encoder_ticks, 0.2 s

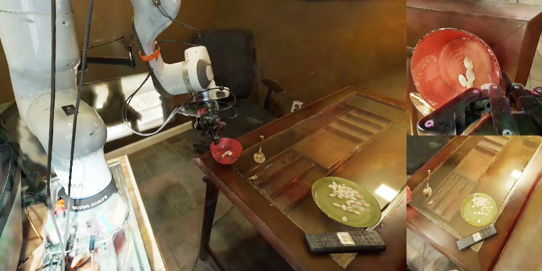R joints 19 9 -1 -145 -38 148 37, 424 98 58, 6 -30 -95, -24 92 -31, 4. Camera 100 -485 577, 34 73 -59, 89 -45 -3
2265,2154,2034,396,1621,3728,2473,4

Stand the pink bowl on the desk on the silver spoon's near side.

2270,2169,2025,388,1578,3755,2516,0
